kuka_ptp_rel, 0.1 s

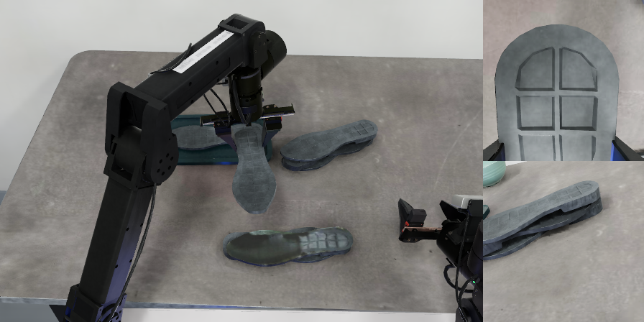R joints 5 0 0 -12 -12 15, 235 -255 116, 93 26 -26, 19 -94 -29, 88. L joints -34 125 125 -85 2 -41, 356 61 147, 3 -6 -100, 10 -99 6, 47. Camera -318 63 822, 68 1 -73, 2 -100 0

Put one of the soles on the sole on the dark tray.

L: PTP_REL {A1 0.68, A2 0.59, A3 2.30, A4 -0.90, A5 0.51, A6 4.62}
L: GRIP(3.8)
